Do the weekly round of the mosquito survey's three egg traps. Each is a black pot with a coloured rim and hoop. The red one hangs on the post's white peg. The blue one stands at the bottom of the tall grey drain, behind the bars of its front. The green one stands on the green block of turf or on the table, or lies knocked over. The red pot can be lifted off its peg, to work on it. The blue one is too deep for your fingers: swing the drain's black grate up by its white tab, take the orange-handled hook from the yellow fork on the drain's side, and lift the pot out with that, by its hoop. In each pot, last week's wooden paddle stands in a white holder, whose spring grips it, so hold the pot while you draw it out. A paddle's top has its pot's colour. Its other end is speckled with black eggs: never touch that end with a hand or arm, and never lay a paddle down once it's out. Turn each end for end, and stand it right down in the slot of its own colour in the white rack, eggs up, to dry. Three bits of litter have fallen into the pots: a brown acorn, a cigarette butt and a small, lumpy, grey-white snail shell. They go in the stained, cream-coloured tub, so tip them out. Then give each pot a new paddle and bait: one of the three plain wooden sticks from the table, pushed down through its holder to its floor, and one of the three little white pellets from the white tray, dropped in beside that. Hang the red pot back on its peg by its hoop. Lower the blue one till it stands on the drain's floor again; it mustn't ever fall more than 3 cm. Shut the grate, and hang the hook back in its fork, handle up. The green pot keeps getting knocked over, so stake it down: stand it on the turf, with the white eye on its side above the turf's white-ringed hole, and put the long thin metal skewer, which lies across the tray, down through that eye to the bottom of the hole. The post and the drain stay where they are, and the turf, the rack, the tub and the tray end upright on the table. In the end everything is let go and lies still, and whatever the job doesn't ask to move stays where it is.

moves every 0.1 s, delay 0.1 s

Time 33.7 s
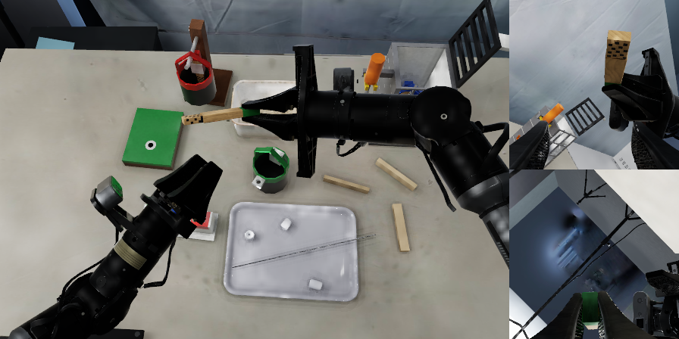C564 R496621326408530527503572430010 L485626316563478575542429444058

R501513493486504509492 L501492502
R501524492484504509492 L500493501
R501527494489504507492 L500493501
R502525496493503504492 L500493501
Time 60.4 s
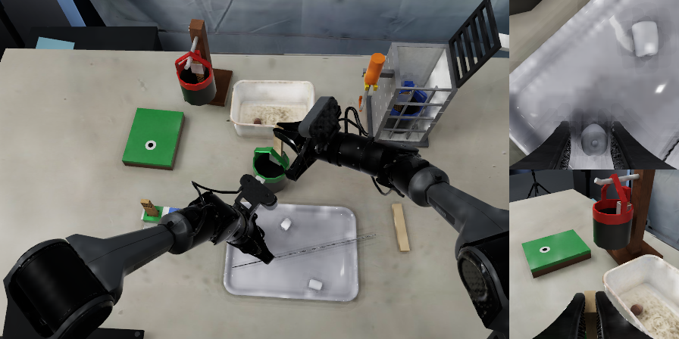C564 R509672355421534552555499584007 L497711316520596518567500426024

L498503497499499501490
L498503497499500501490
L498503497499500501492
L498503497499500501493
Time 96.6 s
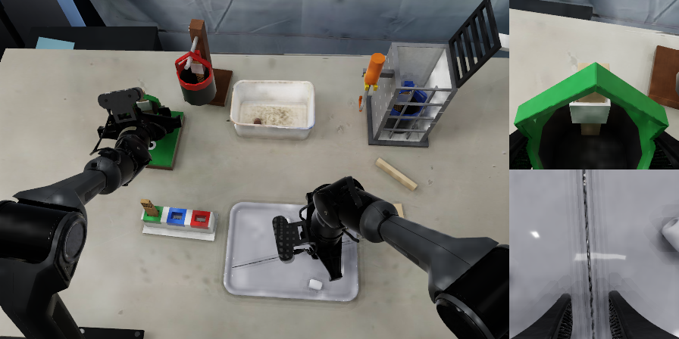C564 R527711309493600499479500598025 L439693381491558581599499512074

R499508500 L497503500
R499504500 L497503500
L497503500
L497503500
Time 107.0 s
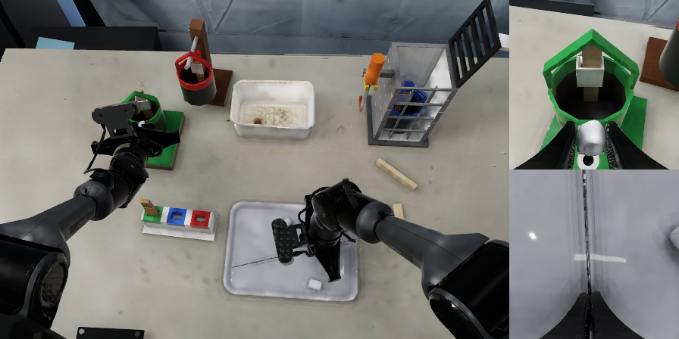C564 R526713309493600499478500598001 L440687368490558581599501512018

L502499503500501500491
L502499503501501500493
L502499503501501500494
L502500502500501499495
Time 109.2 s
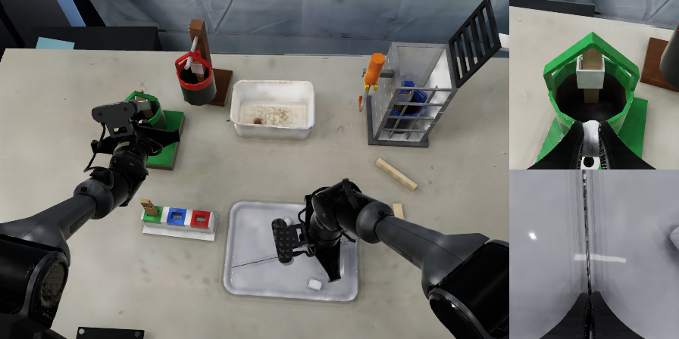C564 R526713309493600499478500598001 L440686368489559580599501512012

L501485507
L500487511
L499490516
L499495518
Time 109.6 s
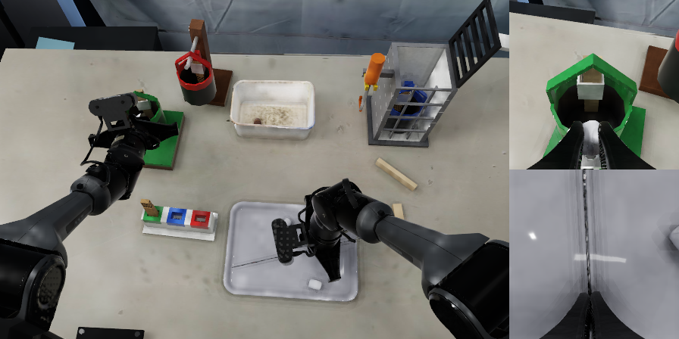C564 R526713309493600499478500598001 L439682371490558581599500513012

L499501517
L500504516
L500506511
L501507507
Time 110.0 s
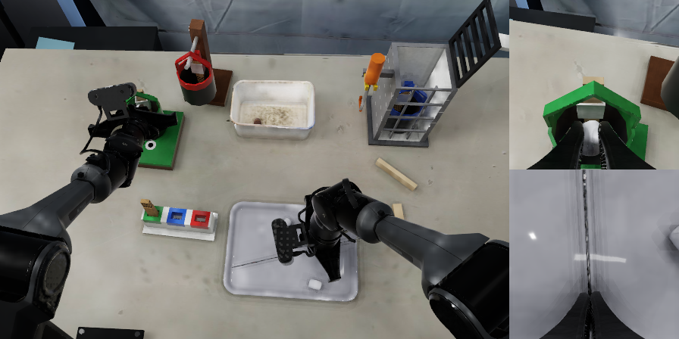C564 R526713309493600499478500598001 L438683376489558581599500513012

L502505504
L503502503
L502500503
L502499502
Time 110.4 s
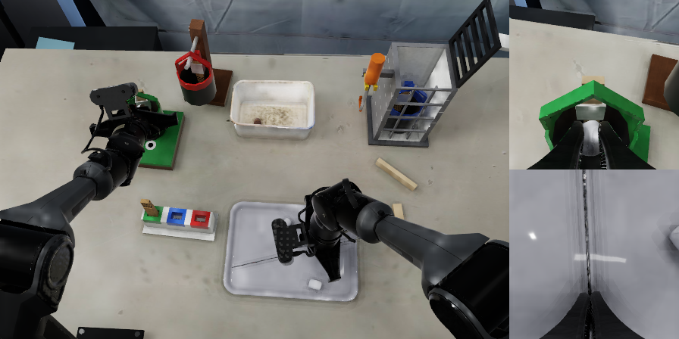C564 R526713309493600499478500598001 L438685377490558581599500512012

L502499502
L502499502
L502499502
L502499502
L502499502
L502499502
L502499502
L502500502
L501500502
L501500501
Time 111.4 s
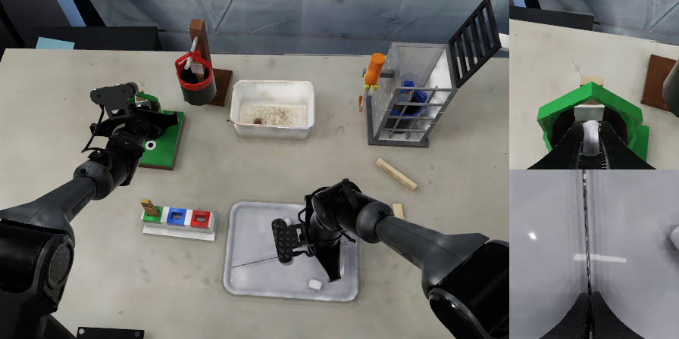C564 R526713309493600499478500598001 L439685377490558581599500512012

hold
hold
L501499501500501500517
L501499501500501500517
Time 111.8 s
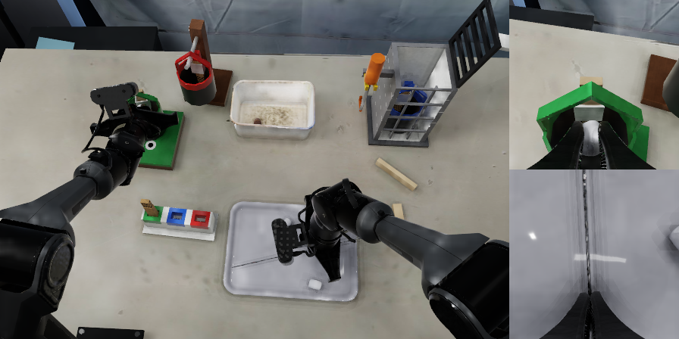C564 R526713309493600499478500598001 L439685377490558581599500512017

L501499501500500500510
hold
hold
hold
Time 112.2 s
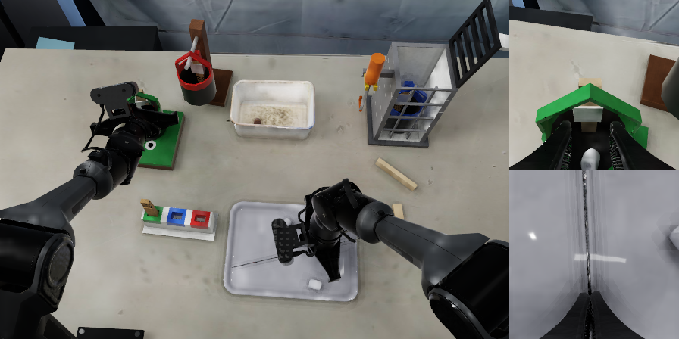C564 R526713309493600499478500598001 L439684377491558581599500512027

hold
hold
hold
hold
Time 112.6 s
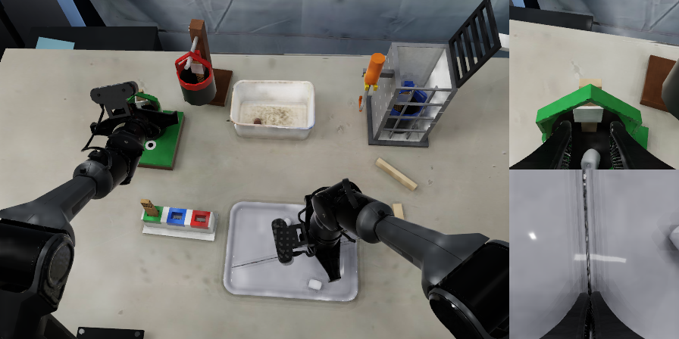C564 R526713309493600499478500598001 L439684377490558581599500512027

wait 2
L502491486
L504483473
R500487500 L506470465503502499500
R500473500 L507460464506504498500
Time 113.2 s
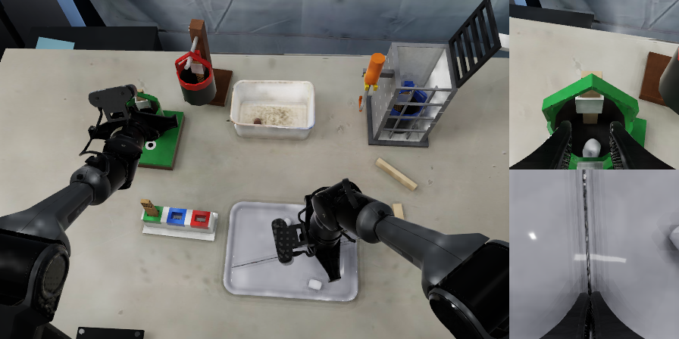C564 R526713309493600499478500598001 L439680371491558581599500512027

R493465505502502502500 L508450464510509497500
R487461511505503504500 L510444463513515495500
R472467525510507510500 L509451457511517496500
R459472537514511514500 L507460451507516497500
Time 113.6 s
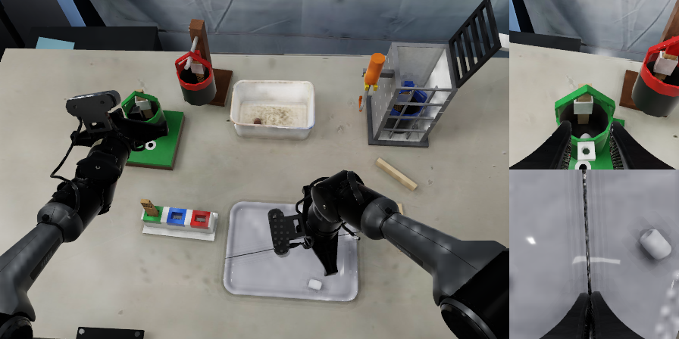C564 R522703312488599502482495598001 L441662360503547588600494499027

R448471545516514519500 L501477445502513501500
R440469551518516523500 L497489441498509503500
R438466551517516525500 L492500444495505505500
R438463550516516526500 L488508448493501506500
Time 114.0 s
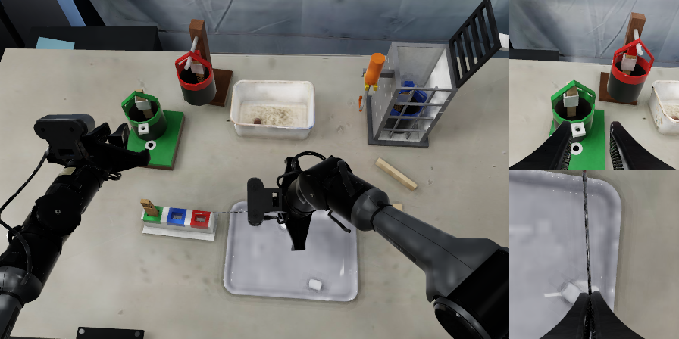C564 R506695328471592524500475597001 L440654342514545588599495487027

R439458548515516527500 L487511459493498505500
R440455546514515528500 L488511469494497504500
R440452544513515530500 L492508482497498502500
R440449543512514531500 L495506490
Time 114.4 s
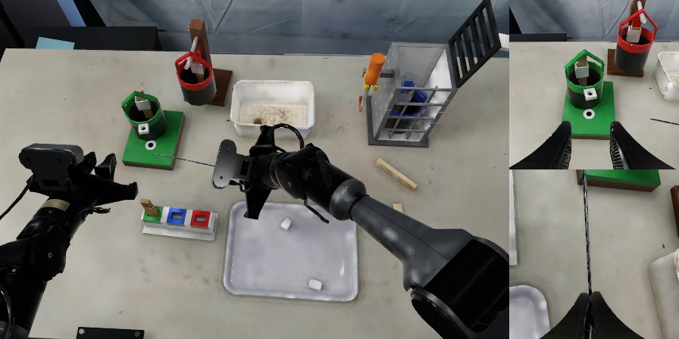C564 R487683344453576545525463589001 L436657332510550586599500489027

R440447542511513532500 L498504495
R440445541511512533500 L500502496
R441444538510511536500 L500502496
R441442535509510538500 L500502497
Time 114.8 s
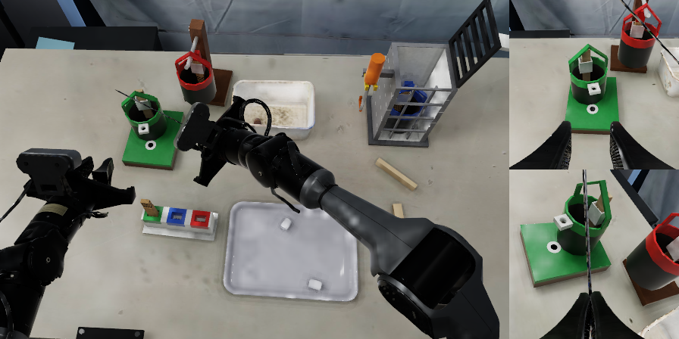C564 R467669358438551560549466580001 L435657331509550586599501489027

R442442531508508540500 L500502497
R443442527508507543500 L500502497
R453448518507504540500 L500502497
R463454511506502537500 L499502497
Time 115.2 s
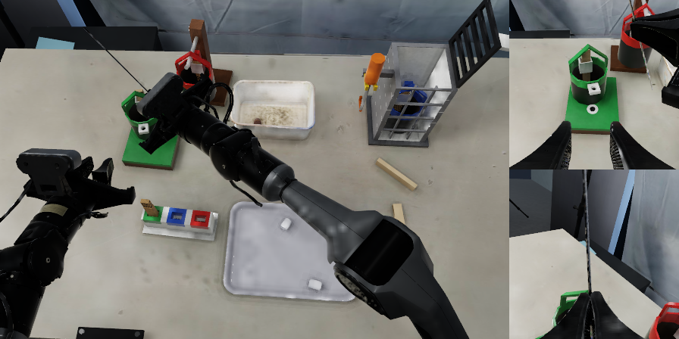C564 R447656368429516569567485572001 L435657331509550586599501489027

R475465505505500528500 L499502497
R484472502505500522500 L500502497
R491484500504500515500 L500502497
R495492500504500512500 L500502497
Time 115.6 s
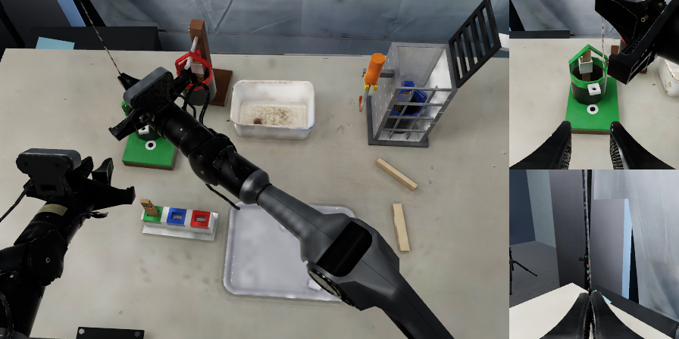C564 R440651370429496570570500571001 L435657331509550586599501489027

R498499499504500508500 L500502497
R499503499504500505500 L500502497
R500498499504500503500 L500502497
R501495499503500502500 L500502497
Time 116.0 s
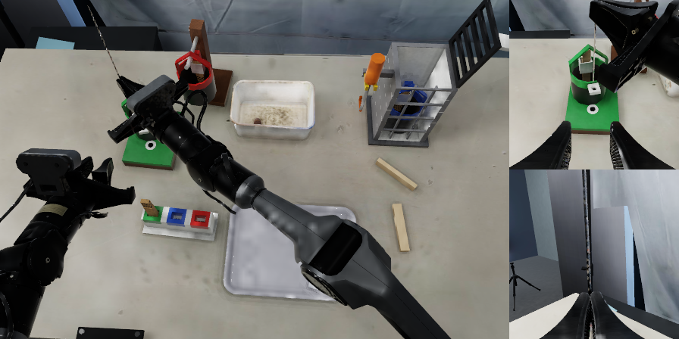C564 R439655371429491570570503571001 L435657331509550586599501489027

R501493498503500501500 L500502497
R501491498503500501500 L499502497
R501490498503500501500 L499502497
R501489499503500501500 L500502497
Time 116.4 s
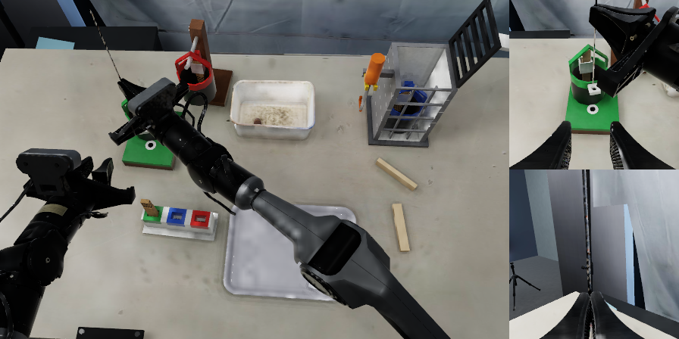C564 R439656371429491570570503571001 L435657331509550586599501489027

R501489498503500501500 L500502497
R501489498503500501500 L500502497
R501489498503500501500 L499502497
R501489498503500501500 L500502497
R501489498503500501500 L500502497
R501489498503500501500 L500502497
R501489499 L499502497
R500491499 L499502497
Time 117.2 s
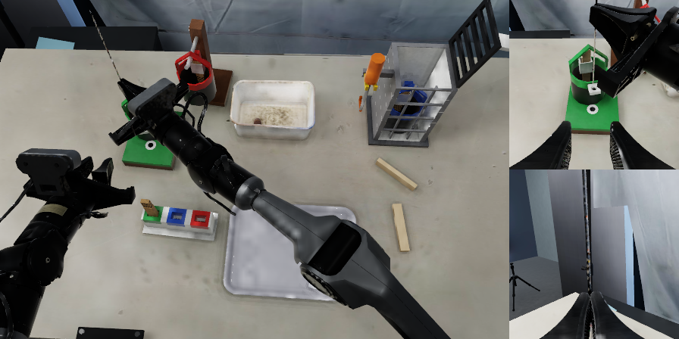C564 R439655370429490570570502571001 L435657331509550586599501489027

R500493499 L499502497
R500493500 L500502497
R500494500 L500502497
R501493500 L500502497
R501493500 L500502497
R500494500 L500502497
R501494500 L500502497
R501493500 L500502497
R501494500 L500502497
R501494500 L500502497
R501494500 L500502497
R501494500 L500502497
R501494500 L500502497
R500494500 L500502497
R500496500 L500502497
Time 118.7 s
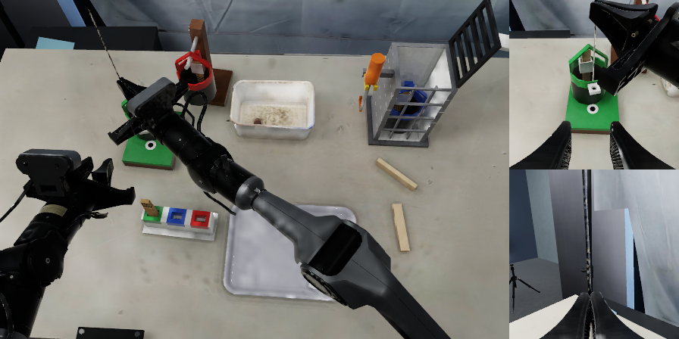C564 R439654370429490570570502571001 L435657331509550586599501489027

R500497500 L500501498
R500497500 L500501498
R500497500 L500501498
R500497500 L500501498
R500497500 L500501498
R501500500 L499501498
R501503501 L499501498
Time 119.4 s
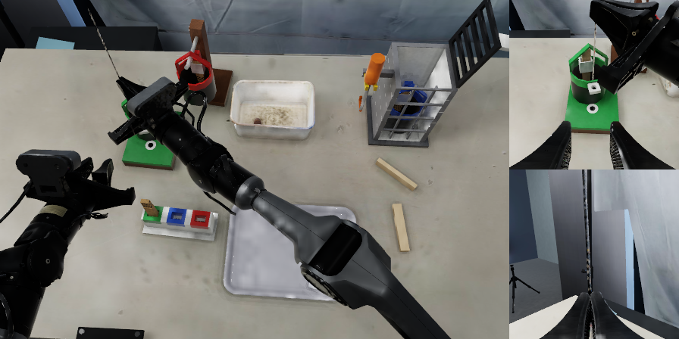C564 R439654370429489570570502571001 L435657331509550586599501489027

R501506501 L500501498
R502510501499500500500 L500501498
R501511502 L500501498
R501511502 L500501498
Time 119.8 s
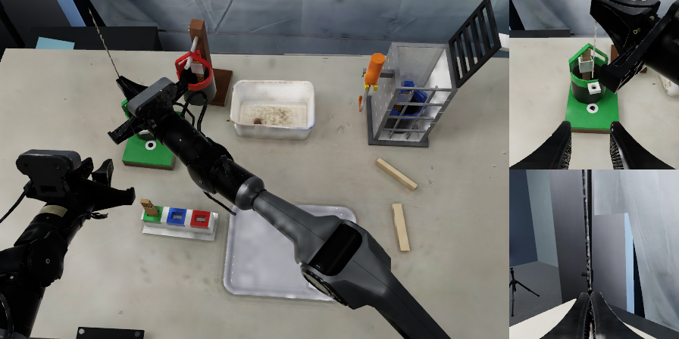C564 R439654370429488570570502571001 L435657331509550586599501489027

R501508502 L500501498
R501508502 L500501498
R501508502 L499501498
R501508502 L499501498
R501508502 L500501498
R501508502 L500501498
R501506502 L500501498
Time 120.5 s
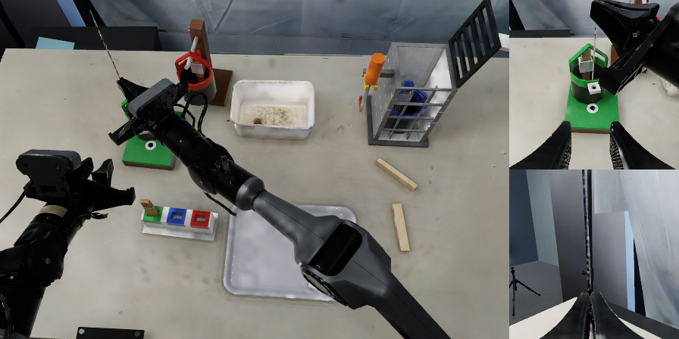C564 R439654370429489570570502572001 L435657331509550586599501489027

R501505502 L500501498
R501504502 L500501498
R501504502 L500501498
R501504502 L499501498
R501504502 L499501498
R501504502 L500501498
R501504502 L500501498
R501503501 L500501498
R501502501 L500501498
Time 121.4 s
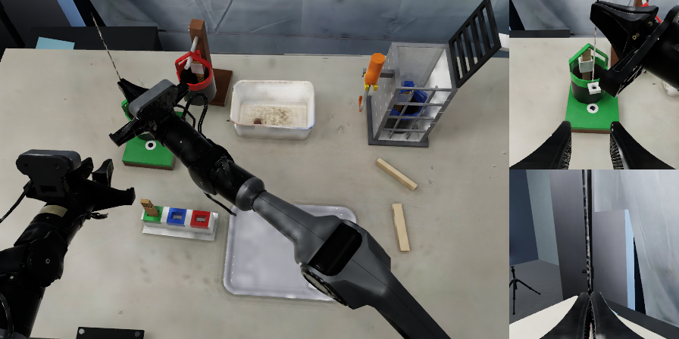C564 R439655370429489570570502572001 L435657331509550586599501489027

L500501498
L500501498
L500501498
L499501498
L499501498
L500501498
L500501498
R500502500 L500501498
R500505500 L500501498
R500508500 L500501498
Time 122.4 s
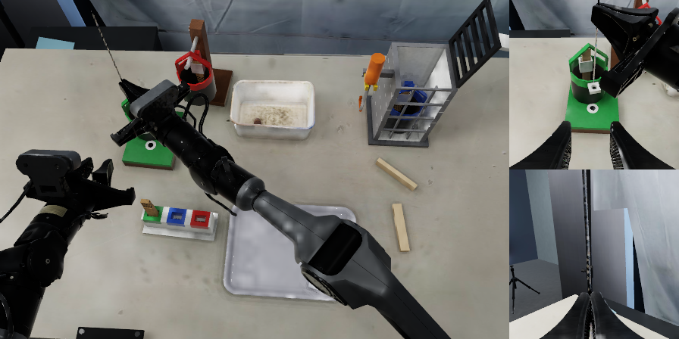C564 R440656370429489570570502571001 L435657331509550586599501489027

R500510500 L500501498
R500511500 L500501498
R500511499 L500501498
R500508499 L499501498
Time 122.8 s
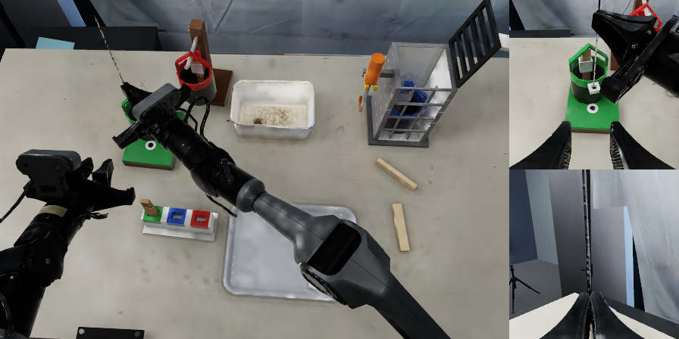C564 R440658370429489570570502571001 L435657331509550586599501489027

R499505499 L499501498
R499502499 L500501498
L500501498
L500501498
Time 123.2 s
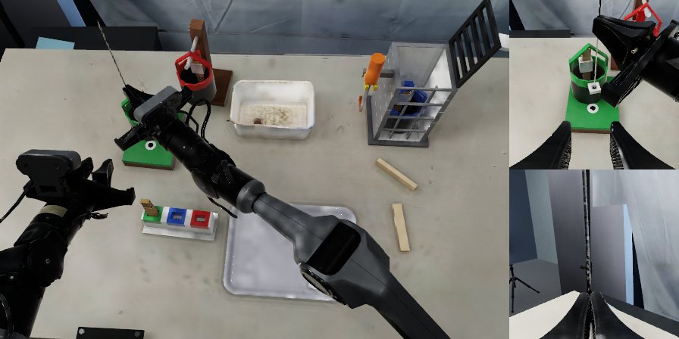C564 R440660370429489570570502571001 L435657331509550586599501489027

L500501498
L500501498
L500501498
L500501498
L500501498
L500501498
L500501498
L500501498
R499506499
R499510499
R499515500
R498516499
R498516499
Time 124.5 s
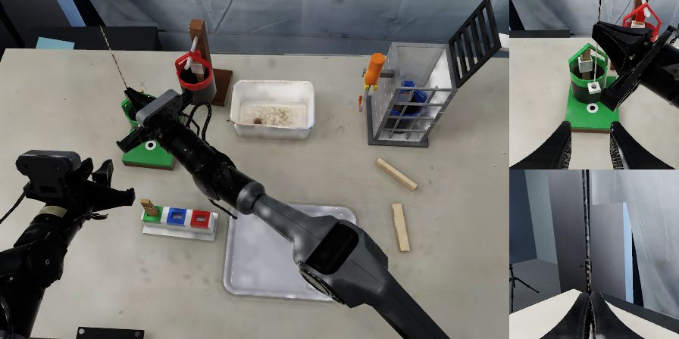C564 R440663371429489570570502571001 L435657331509550586599501489027

R498515498
R498515498
R498515498
R498515497
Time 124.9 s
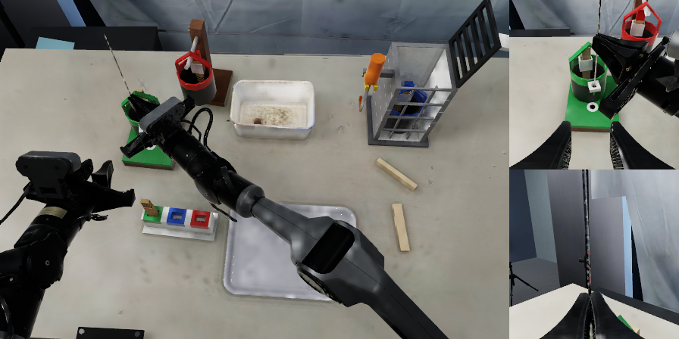C564 R440668371430489570570502571001 L435657331509550586599501489027

R498515497
R498509498
R498504498
R498500498
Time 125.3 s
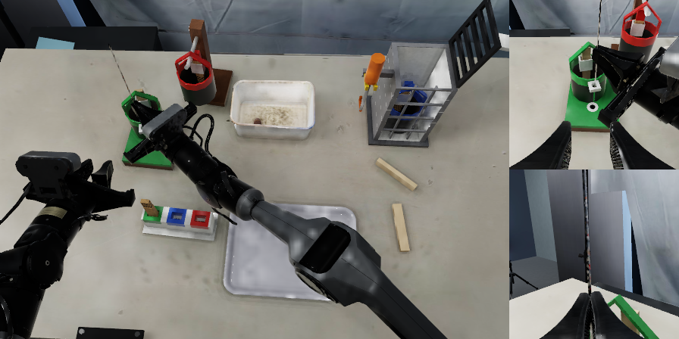C564 R440673370430490570570502571001 L435657331509550586599501489027

R498498498
R498498498
R498498498
R498498498
R498497498
R498497498
R499497498
R499497499
